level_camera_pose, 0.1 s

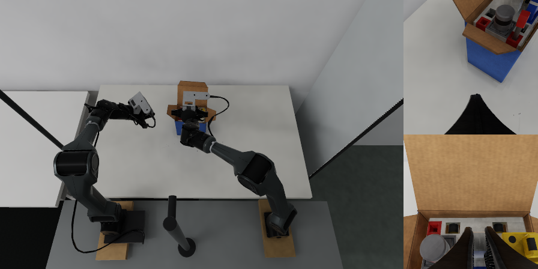R -42 852 587, 6 66 74, 100 -1 -7, 14. L -212 856 562, 60 71 38, 53 1 -85, 0. Camera 1014, 0 88 48, 100 0 0
R490713397506566574600499493014 L447714390560571538553501415000

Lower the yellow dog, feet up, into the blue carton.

R490719397506567574600498493000
